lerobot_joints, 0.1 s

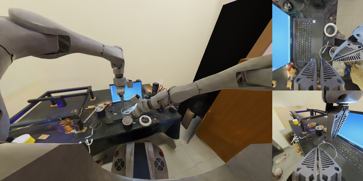R joints 13 -46 -126 -123 82 -9 -7, 202 121 148, 27 74 -62, 94 -35 -1, 3. L joints -30 27 123 -88 -64 63 -46, 278 144 182, 0 1 -100, -95 -31 0, 13. Base. Camera -236 26 613, 86 0 -51, 0 -100 0
{"right_j1.pos": 12.7, "right_j2.pos": -46.4, "right_j3.pos": -126.3, "right_j4.pos": -122.7, "right_j5.pos": 82.1, "right_j6.pos": -9.1, "right_j7.pos": -7.3, "right_grip.pos": 3, "left_j1.pos": -30.3, "left_j2.pos": 26.7, "left_j3.pos": 122.6, "left_j4.pos": -88.5, "left_j5.pos": -64.1, "left_j6.pos": 62.8, "left_j7.pos": -46.2, "left_grip.pos": 11, "forward.pos": 0.0, "left.pos": 0.0, "turn_left.pos": 0.0}

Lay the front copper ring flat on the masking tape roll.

{"right_j1.pos": 13.6, "right_j2.pos": -50.2, "right_j3.pos": -128.3, "right_j4.pos": -123.6, "right_j5.pos": 79.5, "right_j6.pos": -8.9, "right_j7.pos": -4.8, "right_grip.pos": 0, "left_j1.pos": -31.2, "left_j2.pos": 31.1, "left_j3.pos": 124.3, "left_j4.pos": -91.3, "left_j5.pos": -64.1, "left_j6.pos": 62.8, "left_j7.pos": -45.3, "left_grip.pos": 11, "forward.pos": 0.0, "left.pos": 0.0, "turn_left.pos": 0.0}
